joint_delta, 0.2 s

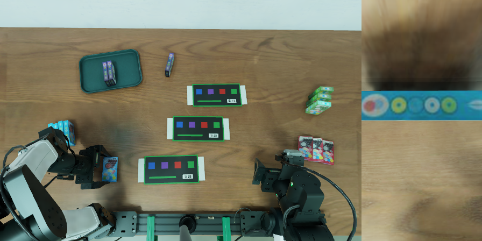R joints 2 2 12 -50 4 3, 175 -255 101, 77 -4 -64, -6 -100 0, 90. L joints 29 90 36 -52 25 -57, 166 269 27, 0 -47 -88, 100 3 -2, 82. Camera 65 32 799, 33 -1 -94, 0 -100 1

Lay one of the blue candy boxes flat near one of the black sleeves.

L491491494500502490498
